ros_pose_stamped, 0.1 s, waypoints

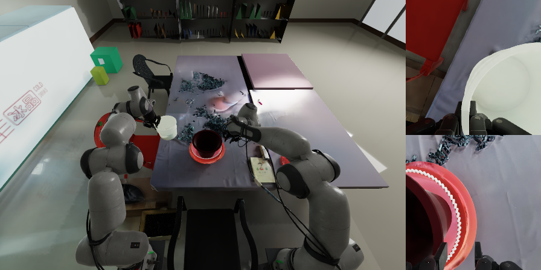R 681 -91 170, 6 25 -97, -17 -95 -26, 36. L 746 437 214, 7 -14 -99, 48 -86 16, 11. Camera -73 58 1096, 65 3 -76, 4 -100 0
right_pose: {position: {x: 0.6809, y: -0.0915, z: 0.1700}, orientation: {x: -0.988, y: 0.090, z: -0.017, w: 0.128}}
right_gripper: {position: 0.0360}
left_pose: {position: {x: 0.7461, y: 0.4369, z: 0.2142}, orientation: {x: 0.965, y: 0.250, z: 0.014, w: 0.078}}
left_gripper: {position: 0.0113}

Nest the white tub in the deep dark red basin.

right_pose: {position: {x: 0.6549, y: -0.1827, z: 0.1700}, orientation: {x: -0.995, y: 0.083, z: -0.022, w: 0.043}}
right_gripper: {position: 0.0363}
left_pose: {position: {x: 0.7289, y: 0.3760, z: 0.2842}, orientation: {x: 0.982, y: 0.179, z: 0.004, w: 0.061}}
left_gripper: {position: 0.0001}
